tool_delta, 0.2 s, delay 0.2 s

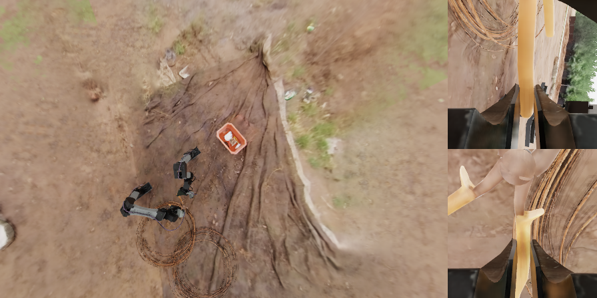R -459 1336 -312, 31 95 1, -13 5 -99, 11. L -452 1341 -200, -46 25 -85, -19 -96 -19, 12. Camera 1497, 0 98 20, 100 0 0

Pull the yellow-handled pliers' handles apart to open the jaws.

R500500500500500500489 L501501501500500499531
